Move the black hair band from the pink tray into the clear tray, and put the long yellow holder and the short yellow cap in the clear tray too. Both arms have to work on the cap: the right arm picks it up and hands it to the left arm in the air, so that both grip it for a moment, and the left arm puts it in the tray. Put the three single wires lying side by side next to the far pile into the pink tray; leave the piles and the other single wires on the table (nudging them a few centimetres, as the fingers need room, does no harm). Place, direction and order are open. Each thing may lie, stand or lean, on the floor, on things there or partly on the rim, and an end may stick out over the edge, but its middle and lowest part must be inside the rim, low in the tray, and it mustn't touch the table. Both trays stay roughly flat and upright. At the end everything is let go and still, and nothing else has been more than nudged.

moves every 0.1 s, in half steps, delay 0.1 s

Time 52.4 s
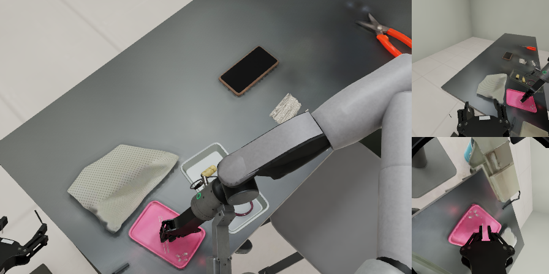C564 R479739302445581481420442485013e584653345 L419694298517553583598500481069e431661164

R517434513500500500540
R523414517502500502540
R515422519502502504540
R511442515500502502526e535482488
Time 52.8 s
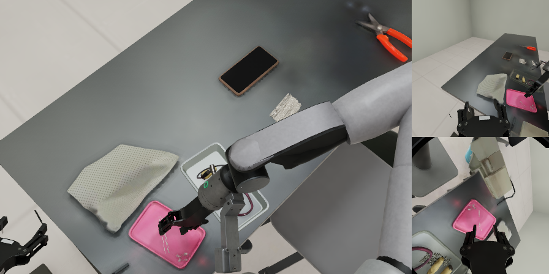C564 R484725305446582481419443485056e592650343 L419694298517553583598500481069e431661164

R506470508502500502514
R502488504502500502505
hold
hold
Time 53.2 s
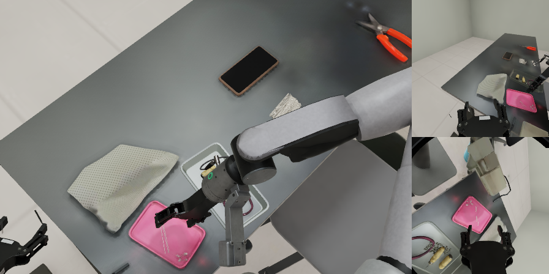C564 R484721306445581481420442485069e595648342 L419694298517553583598500481069e431661164

hold
hold
hold
hold
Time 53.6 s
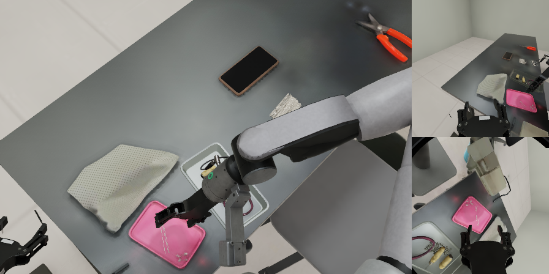C564 R484721306445581481420442485069e596648342 L419694298517553583598500481069e431661164

hold
hold
hold
hold
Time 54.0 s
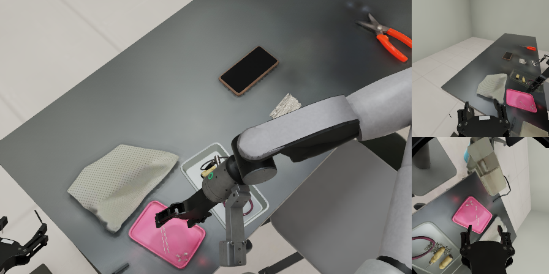C564 R484721306445581481420442485069e596648342 L419694298517553583598500481069e431661164

hold
hold
hold
hold
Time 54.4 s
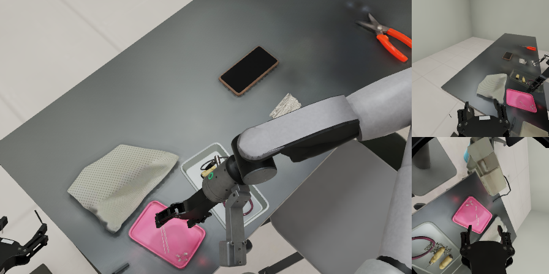C564 R484721306445581481420442485069e596648342 L419694298517553583598500481069e431661164

done
